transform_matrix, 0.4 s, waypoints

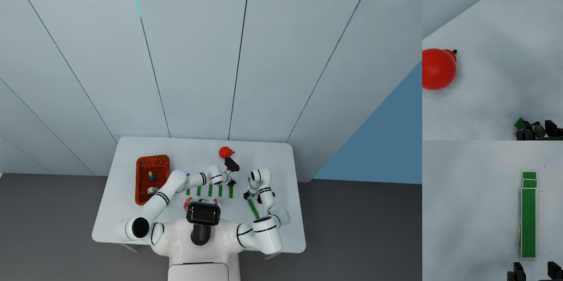R 305 -264 48, 1 -1 -100, -43 90 -1, 39. L 392 -157 87, 31 -31 -90, -71 -70 -1, 25. Camera -183 -34 1470, 52 0 -85, 2 -100 1
right matrix: -0.905 -0.426 0.013 0.305 -0.426 0.905 -0.006 -0.264 -0.009 -0.011 -1.000 0.048; gripper: 0.039
left matrix: 0.627 -0.715 0.309 0.392 -0.645 -0.699 -0.308 -0.157 0.436 -0.006 -0.900 0.087; gripper: 0.025

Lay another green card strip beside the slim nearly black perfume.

right matrix: -0.906 -0.423 0.006 0.301 -0.423 0.906 -0.005 -0.265 -0.004 -0.007 -1.000 0.016; gripper: 0.038
left matrix: 0.627 -0.714 0.311 0.384 -0.641 -0.700 -0.315 -0.149 0.442 -0.002 -0.897 0.111; gripper: 0.028
